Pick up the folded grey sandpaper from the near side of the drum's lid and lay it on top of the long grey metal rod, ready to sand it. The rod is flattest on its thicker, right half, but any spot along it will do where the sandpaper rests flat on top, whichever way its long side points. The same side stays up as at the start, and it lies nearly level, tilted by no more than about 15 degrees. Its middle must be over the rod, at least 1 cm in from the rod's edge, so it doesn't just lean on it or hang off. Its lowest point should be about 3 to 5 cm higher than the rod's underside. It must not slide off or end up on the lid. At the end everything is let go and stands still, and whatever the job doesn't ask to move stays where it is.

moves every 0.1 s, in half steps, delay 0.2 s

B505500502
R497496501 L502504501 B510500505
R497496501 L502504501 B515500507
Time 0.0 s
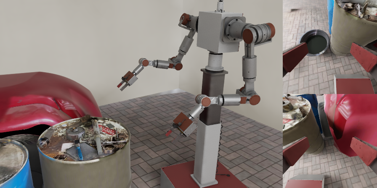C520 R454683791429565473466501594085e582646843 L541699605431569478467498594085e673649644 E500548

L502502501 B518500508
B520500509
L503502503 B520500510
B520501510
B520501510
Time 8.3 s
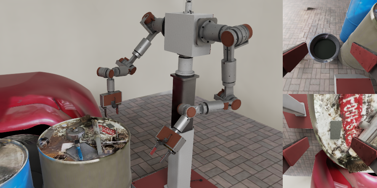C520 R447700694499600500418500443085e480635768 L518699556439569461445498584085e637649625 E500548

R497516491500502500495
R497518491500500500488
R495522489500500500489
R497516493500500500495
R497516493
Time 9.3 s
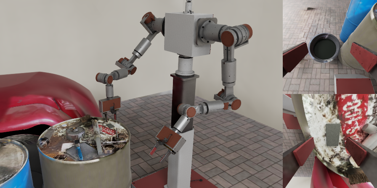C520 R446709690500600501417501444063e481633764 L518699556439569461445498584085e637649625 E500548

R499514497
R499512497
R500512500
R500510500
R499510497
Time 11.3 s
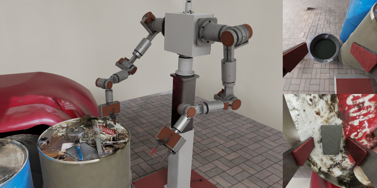C520 R445718690500600501417501444063e482633761 L518699556439569461445498584085e637649625 E500548

R500504500
hold
hold
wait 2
R500500500500500500467
R500500500500500500467
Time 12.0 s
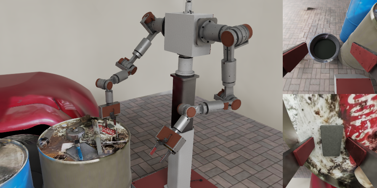C520 R445719690500600501417501444062e482633761 L518699556439569461445498584085e637649625 E500548

R500500500500500500485
R500500500500500500492
R500500500500500500493
R501500498500500500493
R500490500
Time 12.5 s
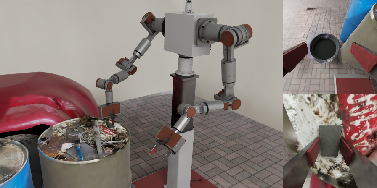C520 R445719689500600501417500444037e482633761 L518699556439569461445498584085e637649625 E500548

R500480500
R500476500
R500474500
R497474501
R496474499
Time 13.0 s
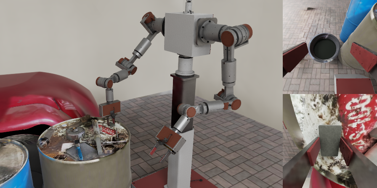C520 R446715689500600501418501443037e481633761 L518699556439569461445498584085e637649625 E500548

R492474497
R492474494
R489476495
R487476494
R491486496
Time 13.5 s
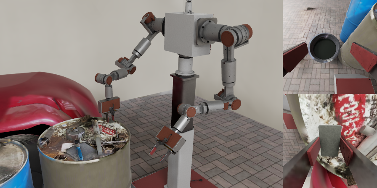C520 R445709689500600501418501443037e480632761 L518699556439569461445498584085e637649625 E500548

R497496498
hold
hold
R492500497500504500490e498498499
R476502489500512500490e490486486
R455504477499522502490e479472470
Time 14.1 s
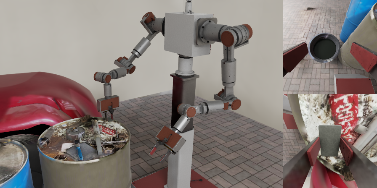C520 R443706688500600501417501444037e478630760 L518699556439569461445498584085e637649625 E500548

R440502470499528502490e473460458
R436500470498530499490e470450451
R439496472499532502490e470448451
R449494479499530502490e475450457
R461494484500522500490e481456463
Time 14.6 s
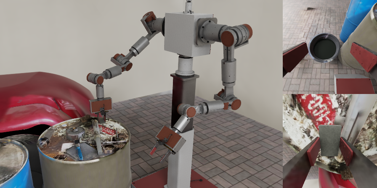C520 R429708683500600501406500465037e472622752 L518699556439569462445498584085e637649625 E500548

R476496489500514500490e487470477
R490496493e494488491
hold
hold
hold
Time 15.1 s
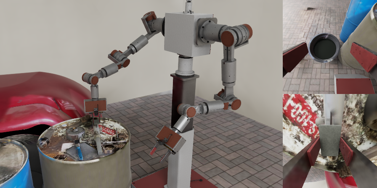C520 R422707680500600500402500479037e468614745 L518699556439569461445498584085e637649625 E500548

hold
R498502499
R497502498
R497502498
R496504499
hold
R498502499
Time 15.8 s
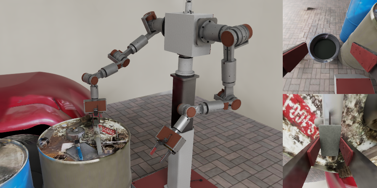C520 R421707680500600500402500480037e468613744 L518699556439569461445498584085e637649625 E500548

R498502499
R496502499
R496504499
R497504498
R498504499
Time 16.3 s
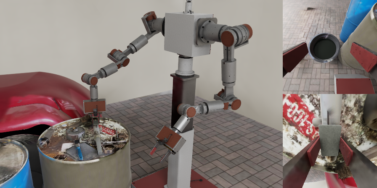C520 R421708680500600500402500480037e468612744 L518699556439569461445498584085e637649625 E500548

hold
R500504500
R500506500
R498504499
hold
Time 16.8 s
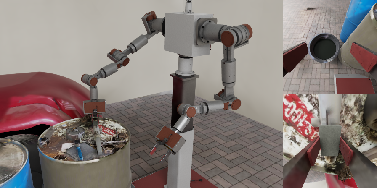C520 R420709680500600500402500480037e468611743 L518699556439569462445498584085e637649625 E500548

hold
hold
hold
R500500500500498500518
R500500500500498500518
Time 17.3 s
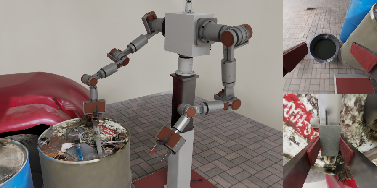C520 R420709680500600500402500480037e468611742 L518699556439569462445498584085e637649625 E500548

R501500498500500500508
hold
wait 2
R500488500500500500505
R500478500500500500506
R500474500500500500508
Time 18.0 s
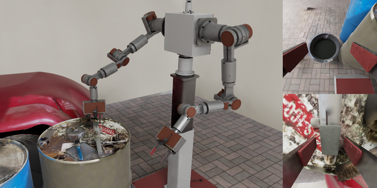C520 R420709679500600500402500479056e468611742 L518699556439569462445498584085e637649625 E500548

R501474503500500500506
R499486502
R499486502500500500507
R500476500500500500507
R500484500
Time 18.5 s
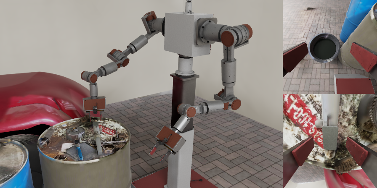C520 R421703679500600500402500478067e467612744 L518699556439569461445498584085e637649625 E500548

R500484500500500500507
R500476500500500500507
R501484503
R501484503500500500506
R500478500501500498506e506500494
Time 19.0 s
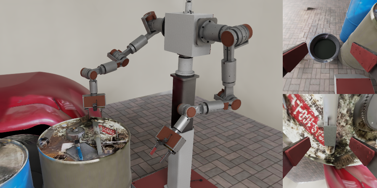C520 R421697679500600500402500478078e467613746 L518699556439569461445498584085e637649625 E500548

R498484499e506498492
R499496502
hold
hold
hold
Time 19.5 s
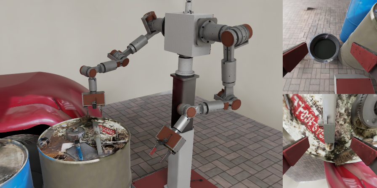C520 R420694680500600500402500479084e467613746 L518699556439569461445498584085e637649625 E500548

hold
hold
hold
hold
hold
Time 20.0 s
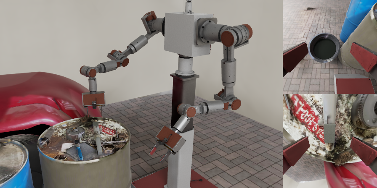C520 R420694680500600500402500479084e467613746 L518699556439569461445498584085e637649625 E500548

hold
hold
hold
hold
hold
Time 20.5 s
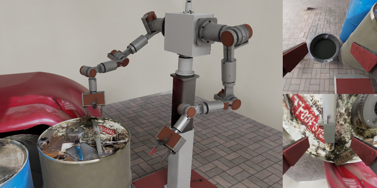C520 R420694680500600500402500479084e467613746 L518699556439569461445498584085e637649625 E500548

hold
hold
hold
hold
hold
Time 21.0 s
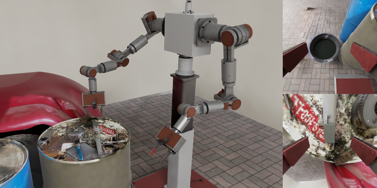C520 R420694680500600500402500479084e467613746 L518699556439569461445498584085e637649625 E500548

done
